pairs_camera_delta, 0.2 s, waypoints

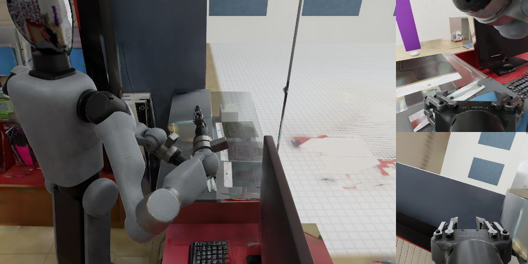R 4 -88 1301, -7 -67 74, 27 70 66, 40. L 46 208 1238, 77 59 -22, -54 42 -73, 101. Camera 765, 0 -88 -48

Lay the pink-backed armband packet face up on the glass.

R: position x=+0 y=+0 z=+0 rotation rx=-0.1 ry=+0.0 rz=+0.0 grip=+1 | L: position x=-18 y=-7 z=+18 rotation rx=+0.1 ry=-0.2 rz=+0.3 grip=+1
